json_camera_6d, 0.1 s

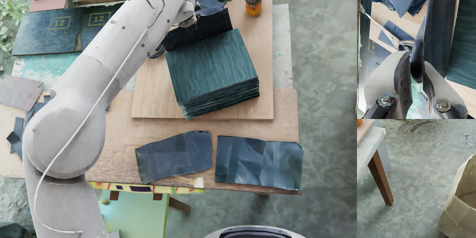R 493 -95 536, -13 -79 59, 95 -28 -16, 126. L 33 -258 803, 23 -14 96, 34 94 6, 8. Camera 867, -25 -34 -91
{"right": {"position": [0.493, -0.095, 0.536], "rotation": [-0.295, -0.541, -0.788, 0.947, -0.276, -0.165], "gripper": 0.126}, "left": {"position": [0.033, -0.258, 0.803], "rotation": [0.911, -0.316, -0.265, 0.342, 0.938, 0.057], "gripper": 0.008}}

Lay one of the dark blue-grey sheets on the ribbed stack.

{"right": {"position": [0.493, -0.095, 0.536], "rotation": [-0.295, -0.541, -0.788, 0.947, -0.276, -0.165], "gripper": 0.126}, "left": {"position": [0.038, -0.245, 0.799], "rotation": [0.910, -0.320, -0.263, 0.337, 0.941, 0.023], "gripper": 0.000}}
